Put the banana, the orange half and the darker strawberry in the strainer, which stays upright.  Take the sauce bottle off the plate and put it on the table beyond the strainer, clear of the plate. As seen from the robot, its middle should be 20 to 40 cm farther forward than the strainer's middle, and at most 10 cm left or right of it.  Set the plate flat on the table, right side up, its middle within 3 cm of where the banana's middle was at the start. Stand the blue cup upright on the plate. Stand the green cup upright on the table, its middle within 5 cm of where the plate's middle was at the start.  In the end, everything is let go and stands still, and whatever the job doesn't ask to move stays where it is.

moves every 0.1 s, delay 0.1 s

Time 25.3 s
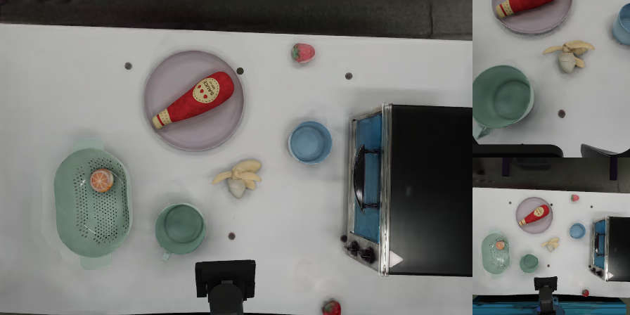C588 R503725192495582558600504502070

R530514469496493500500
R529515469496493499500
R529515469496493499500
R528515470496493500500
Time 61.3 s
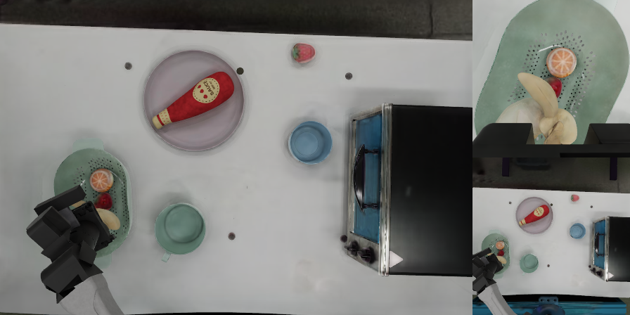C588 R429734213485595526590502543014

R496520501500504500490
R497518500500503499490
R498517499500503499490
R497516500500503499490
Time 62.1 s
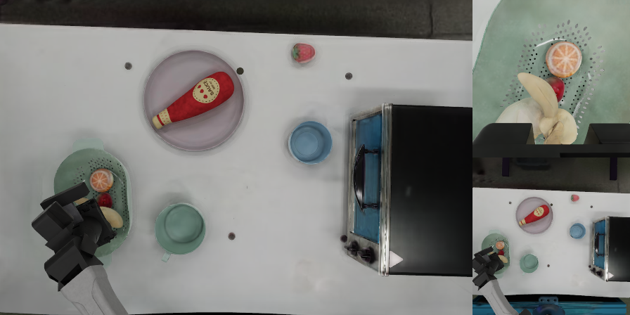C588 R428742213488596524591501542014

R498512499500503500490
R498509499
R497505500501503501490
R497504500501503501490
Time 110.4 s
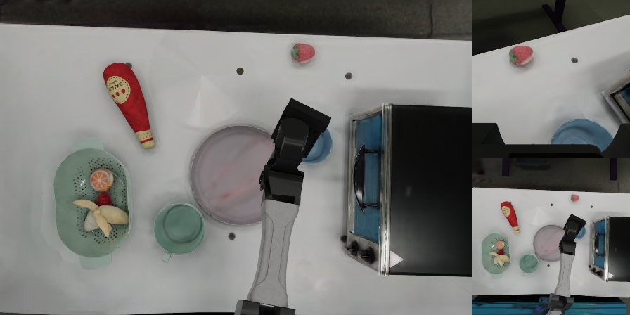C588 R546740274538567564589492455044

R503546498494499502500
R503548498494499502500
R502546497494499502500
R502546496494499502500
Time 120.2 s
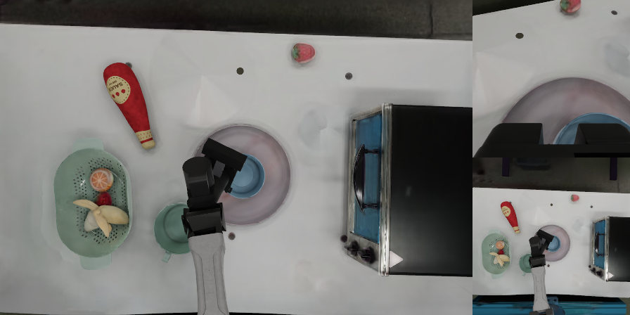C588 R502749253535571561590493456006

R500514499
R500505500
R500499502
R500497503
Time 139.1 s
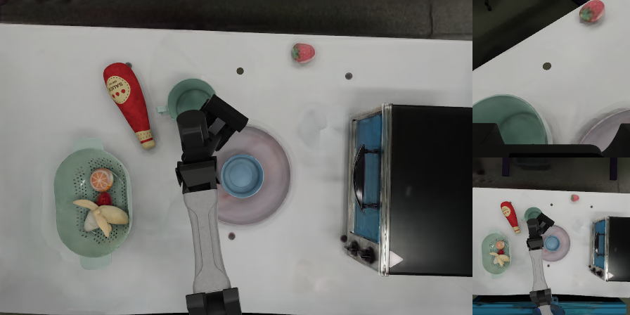C588 R494747279528571564581518445044

R500496503
R500486500
R500476498500500500500
R500460499502500500500
R500444502506500501500
R500438495507500501500
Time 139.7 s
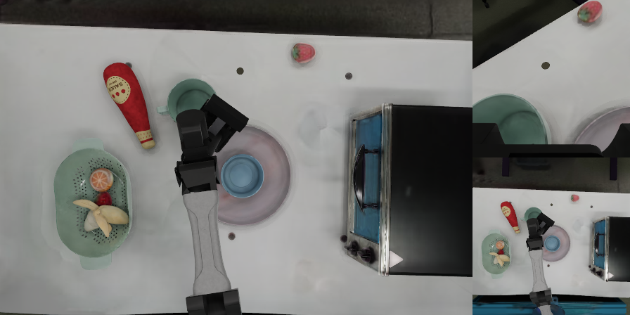C588 R494743279528572564581517444044

R501435484506500501500
R502434476505500501500
R502440469503500500500
R501453466500500500500
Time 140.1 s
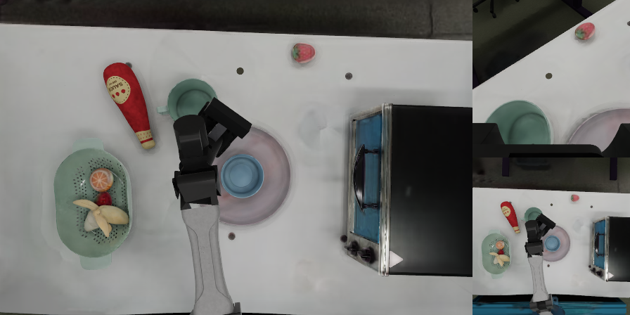C588 R495725274528569567581520445044

R501465464
R500482473496500500500
R499491482497500500500
R497496491
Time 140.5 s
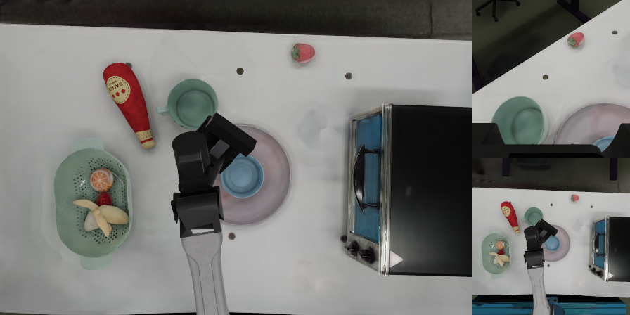C588 R496717266528570566581519445044

R497496494
R497495495
R497495496
R497495496
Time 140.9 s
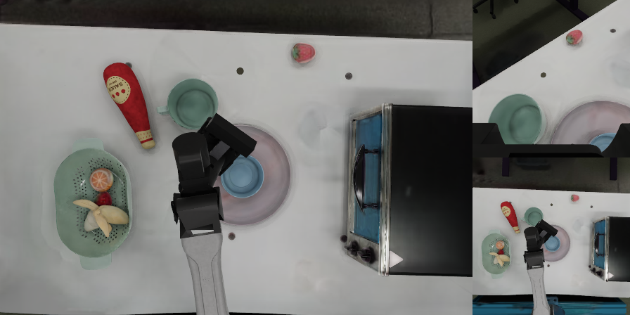C588 R496718265528571564581518445044

R498494497
R499493499
R499494500
R499497501
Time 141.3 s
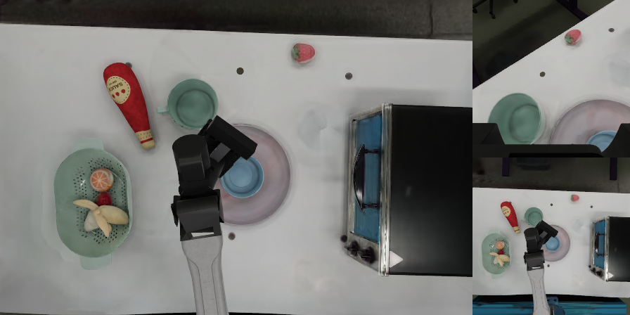C588 R496716265528571565581519444044

hold
R499501501
R499501501
R499501501
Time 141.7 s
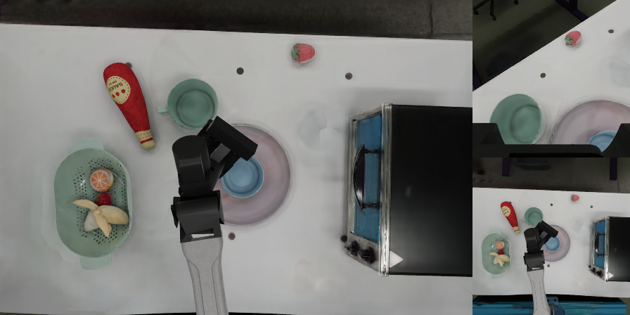C588 R496716265528570565581519444044

R499501501
hold
hold
R499501501
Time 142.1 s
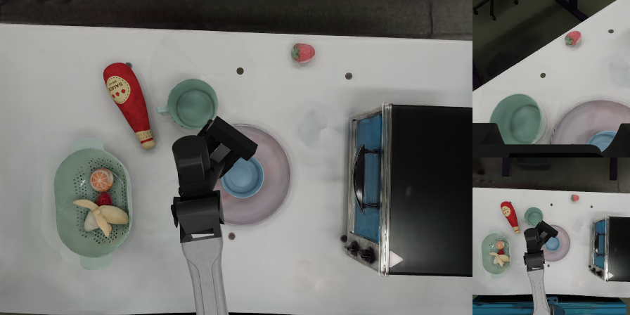C588 R496716265528570565581519444044

hold
hold
hold
hold
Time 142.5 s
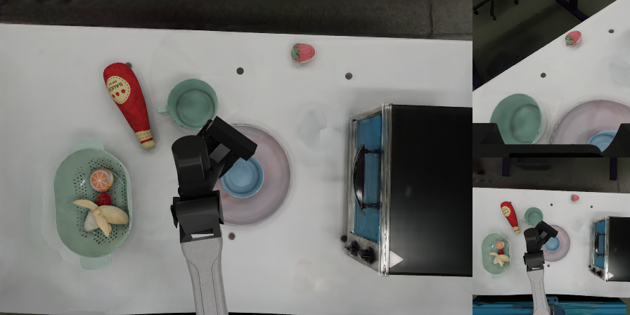C588 R496716265528570565581519444044

hold
hold
hold
hold
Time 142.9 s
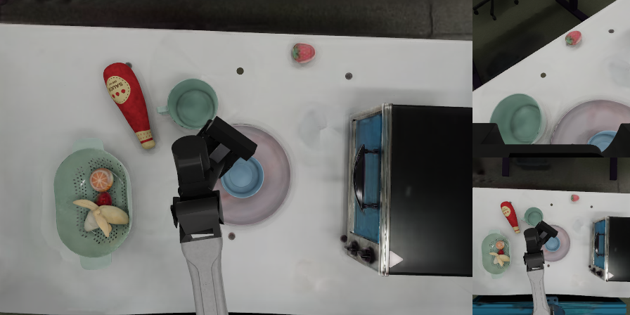C588 R496716265528570565581519444044

done
